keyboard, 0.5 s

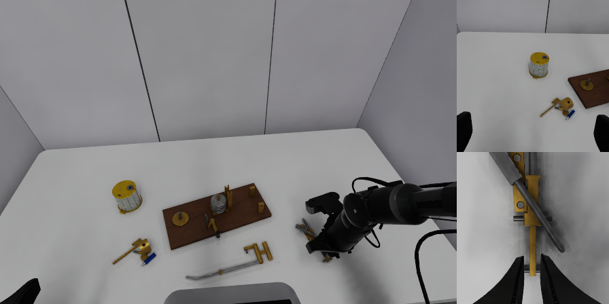R 227 599 297, -4 99 14, 96 0 29, 12. L -316 363 124, -2 47 88, 100 -2 3, 100. Camera 635, -1 69 73, 100 1 0

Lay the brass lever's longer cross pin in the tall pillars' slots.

R> a1 f15 w1
